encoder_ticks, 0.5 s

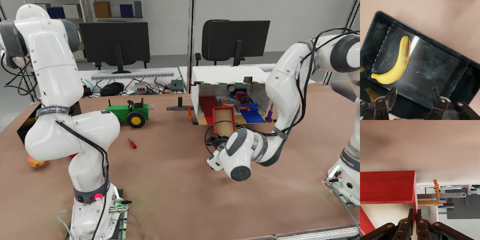R joints 70 36 19 -117 -89 92 -26, 261 -3 108, 97 -5 -25, 5 100 0, 4. L joints 24 27 6 -92 -3 122 92, 592 874 189, 1 1 -100, -86 -52 -1, 59. Camera -546 287 723, 84 -11 -53, -13 -99 1
2843,2462,2265,712,1032,3096,1756,4,2317,2361,2122,1000,2009,3442,3089,59

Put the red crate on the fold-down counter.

2848,2455,2261,706,1040,3093,1749,0,2317,2361,2122,1000,2009,3442,3089,60
